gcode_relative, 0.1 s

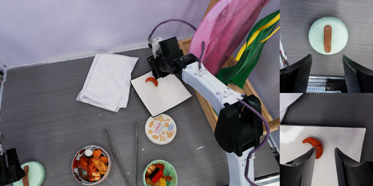R 560 -176 73, 59 21 -78, 33 -94 0, 37. L 250 418 102, 29 1 -96, 5 -100 1, 57. Camera 147 2 769, 42 -10 -90, -22 -98 0

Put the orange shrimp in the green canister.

T1 G91 G1 X0.0 Y0.4 Z0.3 A0.0 B-0.1 C0.1 S36.4
T2 G91 G1 X0.0 Y0.0 Z0.0 A0.0 B0.0 C0.0 S57.6
